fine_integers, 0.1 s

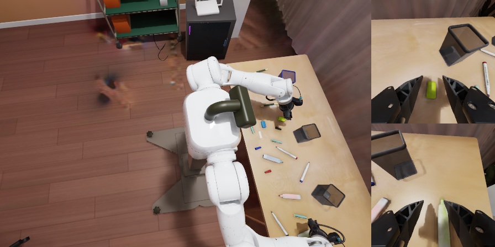R 483 -472 45, 57 17 -80, 23 -97 -4, 46. L 529 120 61, 50 -34 -79, -35 -92 17, 46. Camera -130 -199 1060, 4 33 -94, 99 -13 0
48308,-47191,4476,-28664,-3086,-9391,4577,52931,12037,6128,27102,-4229,8391,4557

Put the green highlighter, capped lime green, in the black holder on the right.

48166,-50361,4633,-29412,-3119,-8142,4538,52326,11581,5180,28684,-6481,7639,4477
